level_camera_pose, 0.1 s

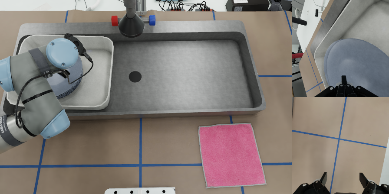R 786 582 306, 17 99 -3, 97 -16 16, 88. L -359 659 379, -50 80 34, 62 60 -50, 0. Camera 801, 1 94 35, 100 -2 0
R696645326517599497597484516088 L410665345450580534562560450000

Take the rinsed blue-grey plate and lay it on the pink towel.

L431662331427553543545585471000
